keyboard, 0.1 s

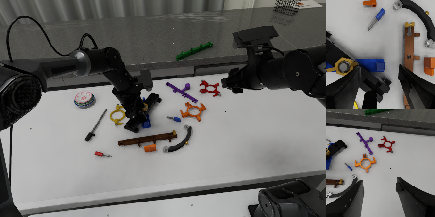R 175 338 438, -16 71 68, 97 -3 26, 45. L -89 508 510, 39 92 8, 19 0 -98, 57. Camera 582, -3 70 72, 100 4 0

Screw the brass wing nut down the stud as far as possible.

R> x1
